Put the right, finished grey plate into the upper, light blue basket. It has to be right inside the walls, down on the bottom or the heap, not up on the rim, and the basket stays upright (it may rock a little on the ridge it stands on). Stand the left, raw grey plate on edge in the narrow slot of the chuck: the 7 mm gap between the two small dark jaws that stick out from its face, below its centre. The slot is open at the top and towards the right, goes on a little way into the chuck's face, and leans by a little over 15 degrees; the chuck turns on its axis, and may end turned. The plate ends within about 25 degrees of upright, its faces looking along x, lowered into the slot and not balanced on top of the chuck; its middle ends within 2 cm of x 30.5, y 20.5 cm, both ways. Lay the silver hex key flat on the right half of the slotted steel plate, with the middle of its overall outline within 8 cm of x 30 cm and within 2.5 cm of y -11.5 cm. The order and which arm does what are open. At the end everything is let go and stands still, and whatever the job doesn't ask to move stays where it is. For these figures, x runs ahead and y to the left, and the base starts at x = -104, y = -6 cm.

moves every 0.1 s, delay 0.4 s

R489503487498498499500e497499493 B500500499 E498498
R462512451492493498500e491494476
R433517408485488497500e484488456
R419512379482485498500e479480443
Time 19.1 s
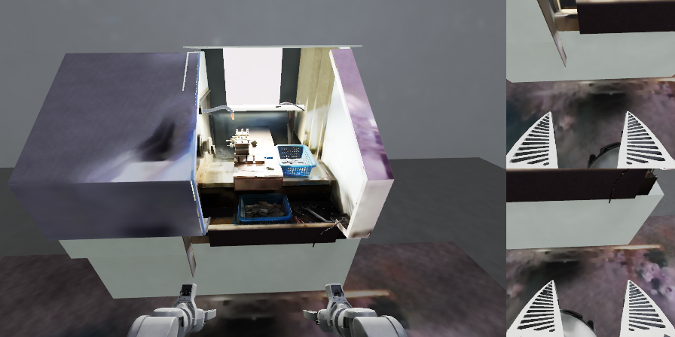C530 R566712345499587549600500500119e555606225 L450712346498586550600502501119e441607227 E500530

R423500374482486498500e479474441
R437491389485489499500e483473450
R463490428490494500500e489480467
R487495468495498500500e495491486
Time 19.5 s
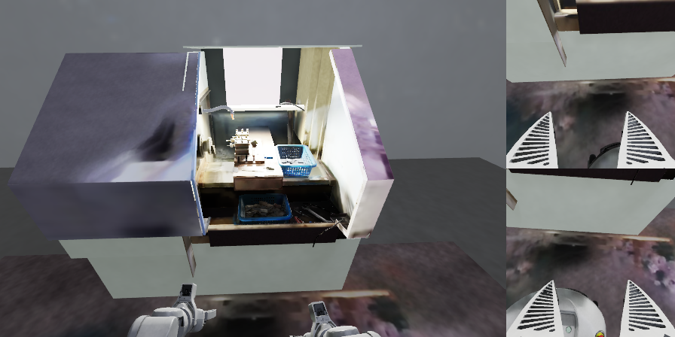C530 R542716315496594534599498517119e551602213 L450712346498586550600502501119e441607227 E500530

R499499492
R501500498
hold
hold
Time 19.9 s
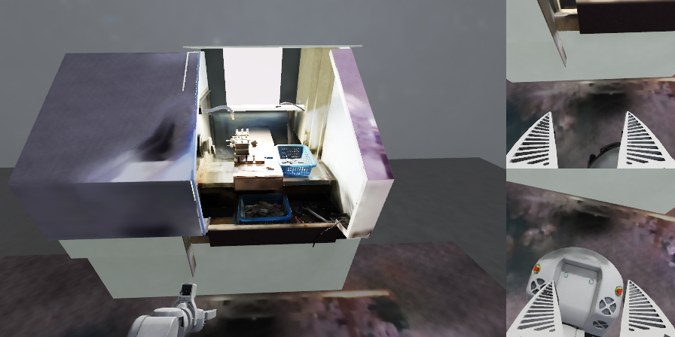C530 R525713284493598519596501527119e546595198 L450712346498587550600502501119e441607228 E500530

L503498503e500500501
L511493510502501499500e500500505
L523487520503502497500e500501510
L533479531505503495500e500501516
L544470542507505494500e500501522
L553463547508506493500e500500527
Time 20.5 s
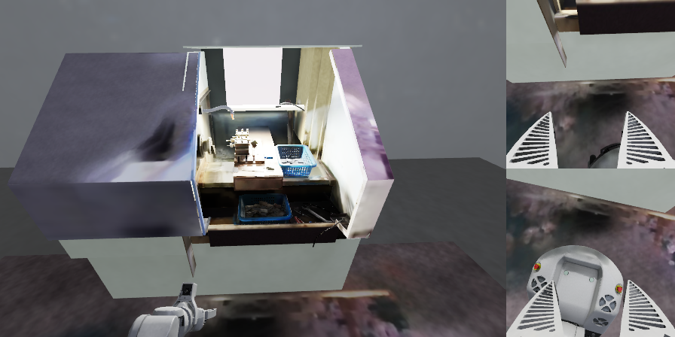C530 R525713284494598519596501527119e546595198 L452711347499586551600501500119e441607229 E500530

L562454551509507492500e500499533
L569446552509508492500e500497537
L576439551510510491500e500495541
L581433546510511491500e500493544
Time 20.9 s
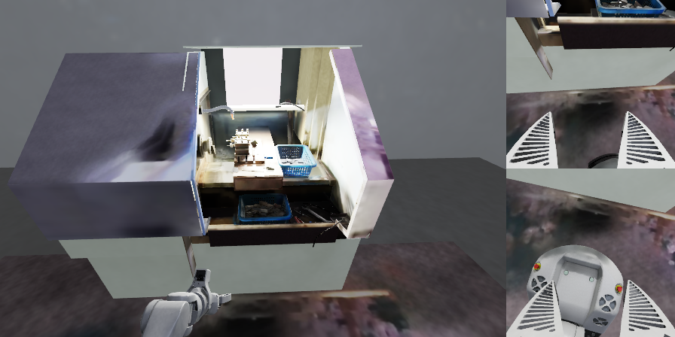C530 R525713284494598519596501527119e546595198 L470701361510581557600493493119e442607237 E500530

L583430538509512492500e501489547
L585426531509513492500e501486549
L585426520508515493500e501482550
L582429508507516495500e501478550
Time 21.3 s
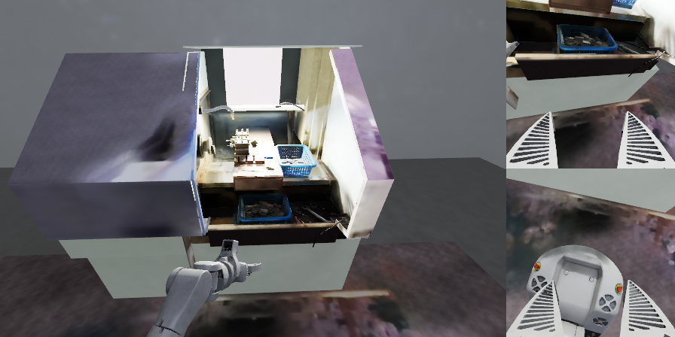C530 R525713284494598519596501527119e546595198 L503678380529571564596481477119e442605252 E500530

L578433497506516497500e501474550
L572441487506517499500e501470549
L562450479505517501500e501466547
L551461472503517504500e501463545
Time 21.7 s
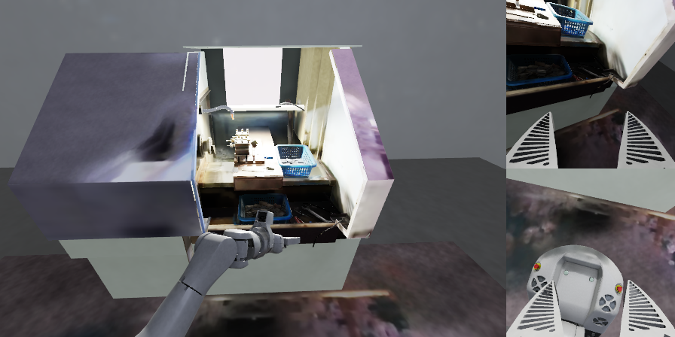C530 R525713284494598519596501527119e546595198 L541649386551560562585474455119e442599271 E500530

L540471468502516506500e502459543
L527483466501515509500e501456540
L511494468501513511500e500454536
L497503470501512513500e499452533
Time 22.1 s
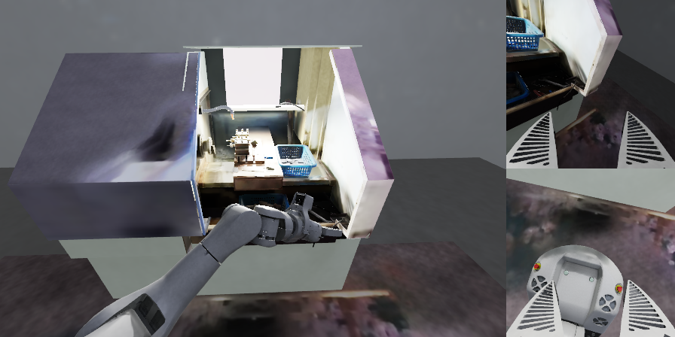C530 R525713284494598519596501527119e546595198 L570630374565558549571477433119e443586290 E500530

L483510476500510515500e498450529
L471513483499507516500e499449525
L458516489499505518500e499449521
L446516496499502519500e498449517
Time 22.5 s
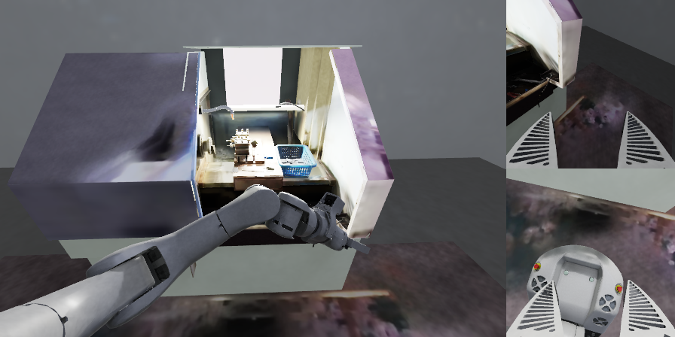C530 R525713284494598519596501527119e546595198 L578631355564569533558484420119e444569304 E500530

L437515502499500519500e497449514
L430511508499498519500e496450510
L426504512499496519500e496451507
L423499513499494518500e496453504
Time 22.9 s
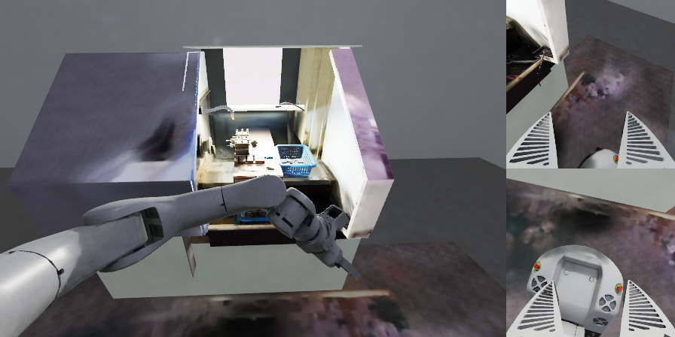C530 R525713284494598519596501527119e546595198 L565639346550583524553493416119e443552313 E500530

L422494514499493518500e495455501
L423489515499492517500e495457499
L425485514499491515500e494460497
L428481512499490514500e493463495
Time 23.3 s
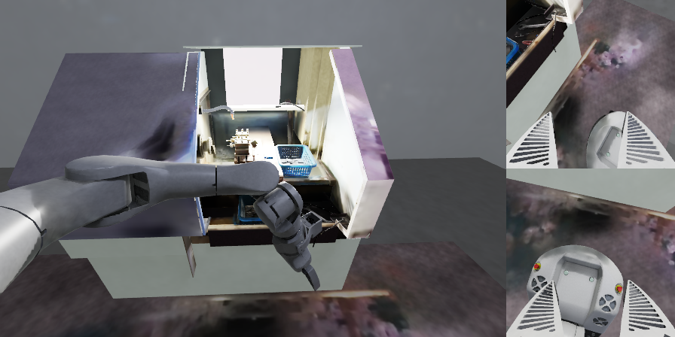C530 R525713284494598519596501527119e546595198 L531647345520596520557505418119e442531316 E500530

L434479509499489512500e494466494
L440478507499489511500e494469493
L447477506499490509500e495472492
L454478504499491508500e495475492
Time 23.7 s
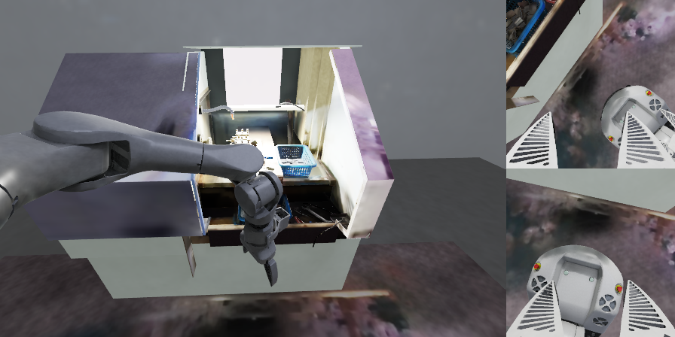C530 R525713284494598519596501527119e546595198 L500644347495598517565516426119e440516316 E500530

L460479502500492507500e495479493
L468482501500493505500e495483493
L476486500499494504500e496486495
L483489500500496503500e498490496
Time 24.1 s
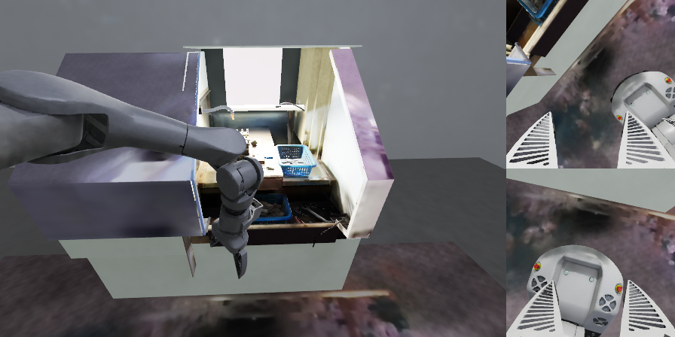C530 R525713284494598519596501527119e546595198 L477636348479597511572523435119e438505313 E500530

L490493500e498494497
L497497498e499497499
L499500498
L500501498
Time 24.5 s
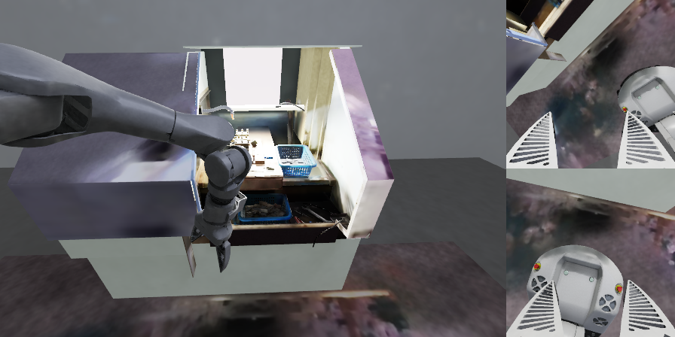C530 R525713284494598519596501527119e546595198 L466631348472595509576528441119e436499311 E500530

hold
hold
hold
hold
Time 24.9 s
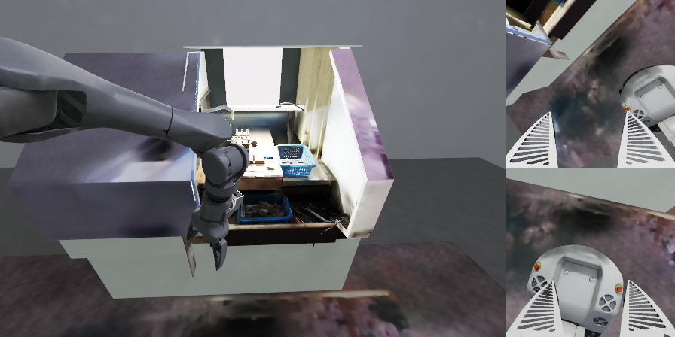C530 R525713284494598519596501527119e546595198 L465630348471595509576529442119e436498311 E500530

B505499498
B510498496
B514497495
B518497494
B520496494
B521496494
B522495494
B522495494
B522495493
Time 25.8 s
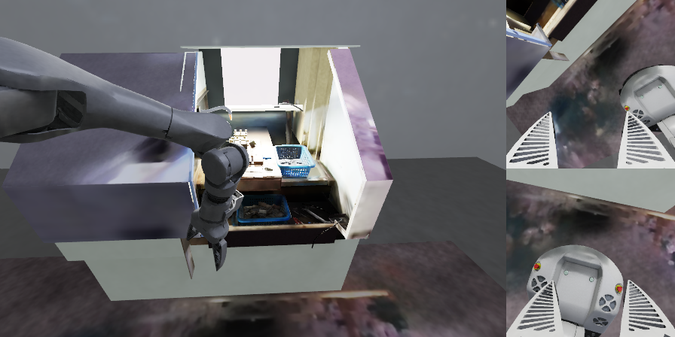C530 R523715287494598519596501527119e543596202 L463632352471595509576528441119e434500315 E500530

B522495493
B522495493
B521495494
B521495494
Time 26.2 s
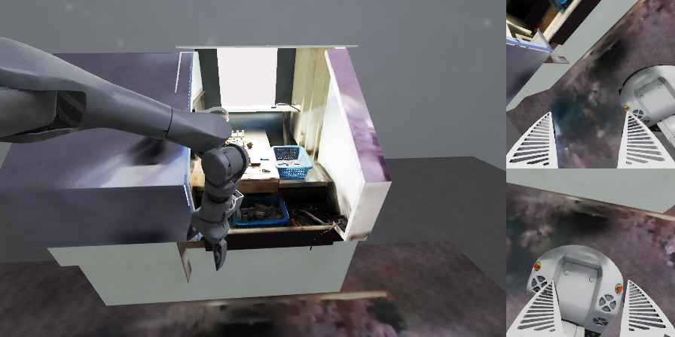C530 R522716289494598519596501527119e542597203 L462633353471595509576528441119e433501316 E500530

B521496494
B522496494
B522496493
B522495494
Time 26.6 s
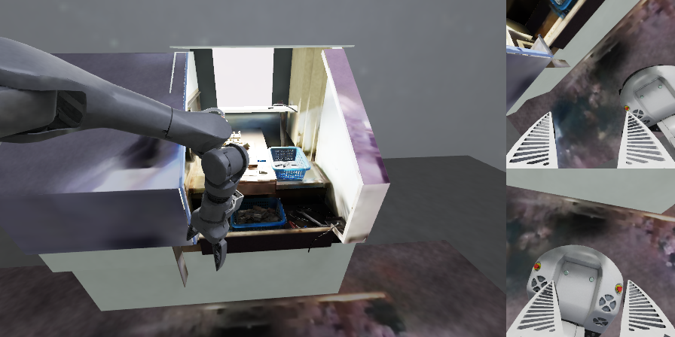C530 R521715290494598519597501526119e541597204 L462632355471595510575528440119e432500319 E500530

B522495494
B522495493
B522495493
B521495494
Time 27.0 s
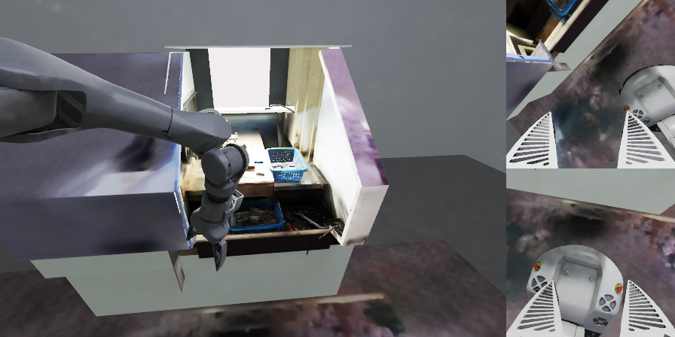C530 R523717287494598519596501527119e544598201 L464634352471595509576528441119e435502315 E500530

B521495494
B521495494
B522496494
B522496493
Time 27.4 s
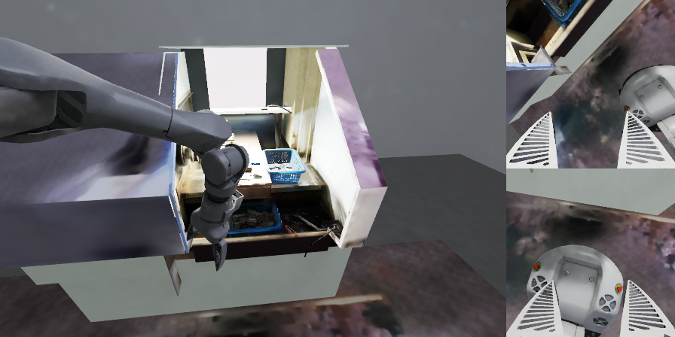C530 R524717289494598519596501527119e545598203 L464633353471595509576528441119e435501316 E500530

B522496493
B522495493
B522495494
B522495494
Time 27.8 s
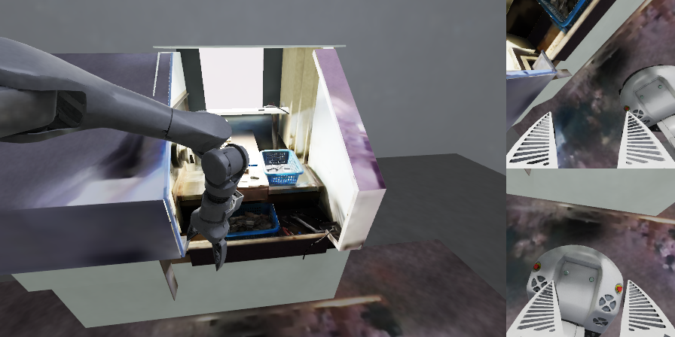C530 R520716288494598519597501526119e540597202 L461632353471595509575528441119e432501316 E500530

B522495494
B522495493
B521495494
B521496494
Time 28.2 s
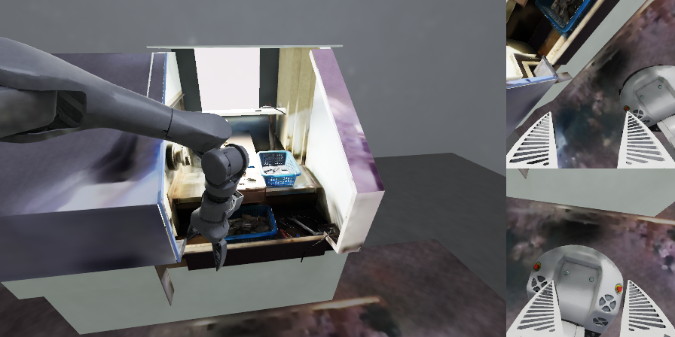C530 R523718286494598519596501527119e543599201 L463635350471595509576528441119e434503313 E500530

B521496494
B522496493
B522496493
B522495493
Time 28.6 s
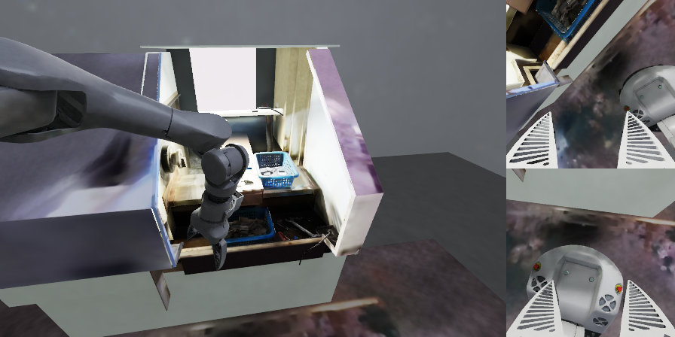C530 R525712287494598519596501526119e545594201 L466629352471595509575528441119e437497315 E500530

B522495494
B522495494
B522495494
B522495494
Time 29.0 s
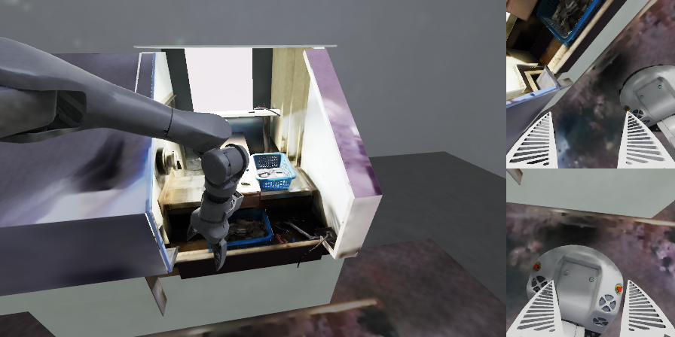C530 R524716290494598519596501527119e545597204 L464632354471595509576528441119e435501317 E500530

B522495493
B522496494
B521496494
B521496494
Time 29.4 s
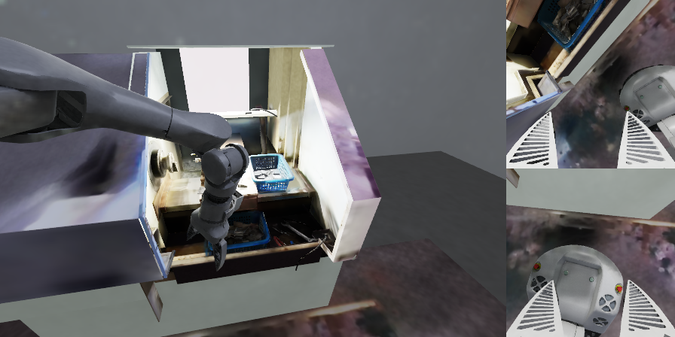C530 R519717285494598519597501526119e539598199 L460633349471595510575528440119e431501313 E500530

B521496493
B522495493
B522495493
B522495494
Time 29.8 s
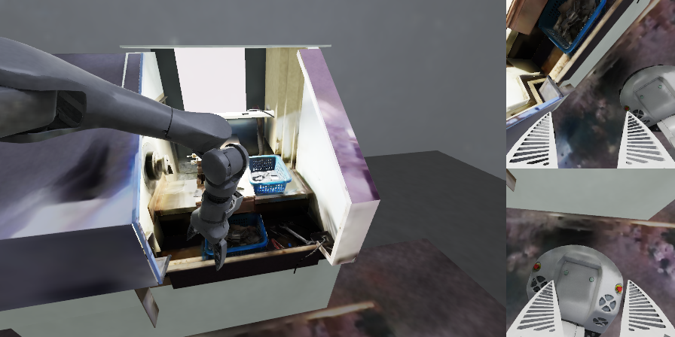C530 R521714289494598519596501527119e542596203 L462631354471595509576528441119e433499317 E500530

B522495494
B522495494
B522496494
B522496494
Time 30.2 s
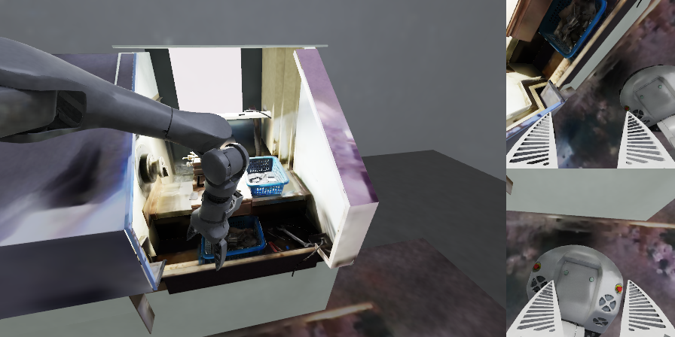C530 R520720290494598519596501526119e539601204 L460636355471595509575528441119e431504318 E500530

B522496493
B522496493
B522495494
B521495494
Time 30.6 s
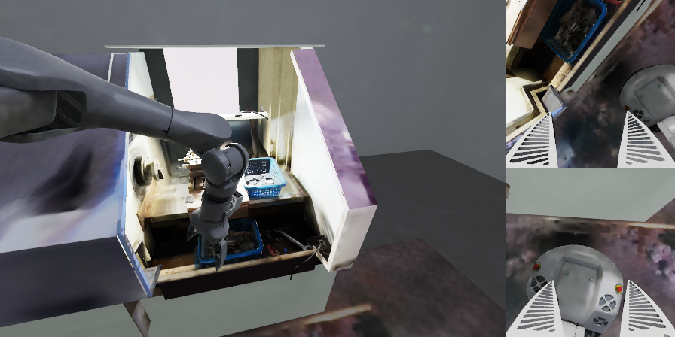C530 R519719287494598519596501527119e539600201 L459636351471595509576528441119e430504314 E500530

B521495494
B521495494
B522496493
B522496494
